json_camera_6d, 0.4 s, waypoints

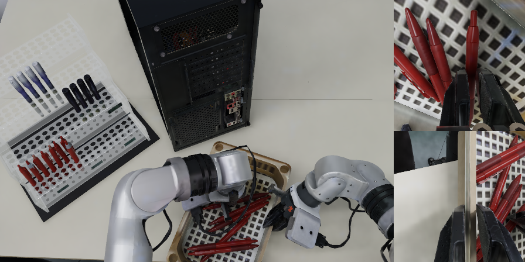R 144 186 787, -51 63 58, -85 -48 -22, 9. L 65 147 831, 7 46 89, -22 -86 46, 8. Camera 868, -7 -45 -89
{"right": {"position": [0.144, 0.186, 0.787], "rotation": [-0.139, 0.604, -0.785, -0.846, -0.484, -0.223], "gripper": 0.009}, "left": {"position": [0.065, 0.147, 0.831], "rotation": [-0.973, 0.227, -0.041, -0.220, -0.860, 0.461], "gripper": 0.008}}

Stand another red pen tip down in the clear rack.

{"right": {"position": [0.143, 0.185, 0.786], "rotation": [-0.131, 0.607, -0.784, -0.842, -0.485, -0.236], "gripper": 0.000}, "left": {"position": [0.062, 0.143, 0.819], "rotation": [-0.977, 0.211, -0.044, -0.206, -0.859, 0.469], "gripper": 0.000}}
